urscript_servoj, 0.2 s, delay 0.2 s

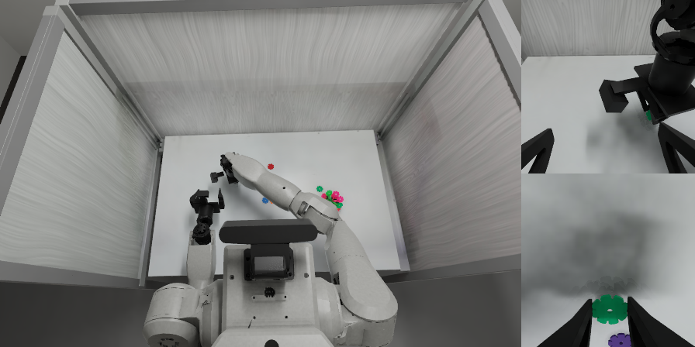R joints -43 -4 65 65 47 -37 83, 558 148 35, 1 1 -100, 96 27 1, 30. L joints -30 3 2 -125 4 26 0, 452 242 163, 94 -1 -35, 0 -100 2, 89. Camera 39 8 1313, 39 1 -92, -1 -100 -2
servoj([-0.7419, -0.0628, 1.1397, 1.1306, 0.8166, -0.6519, 1.4420]) # right
rq_move(170) # right
servoj([-0.5224, 0.0488, 0.0360, -2.1852, 0.0717, 0.4462, 0.0075]) # left
rq_move(3) # left

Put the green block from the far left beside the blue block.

servoj([-0.7273, -0.1110, 1.1503, 1.2113, 0.8246, -0.6857, 1.4668]) # right
rq_move(193) # right
